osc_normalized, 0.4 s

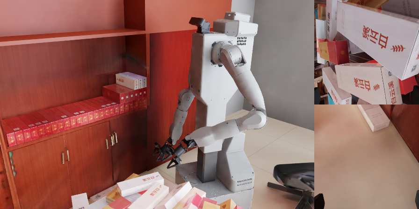R 339 -309 -142, 75 0 -66, 1 -100 2, 89. L 462 303 184, 82 12 -56, -54 -21 -82, 89. Base. Camera 972 1733 1138, -28 -90 -34, -95 30 0

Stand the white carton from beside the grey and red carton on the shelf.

[-0.112, -0.018, -0.221, 0.015, -0.001, -0.011, -0.98, -0.048, -0.007, -0.079, 0.062, 0.011, -0.053, -0.98, 0.000, 0.000, 0.000]
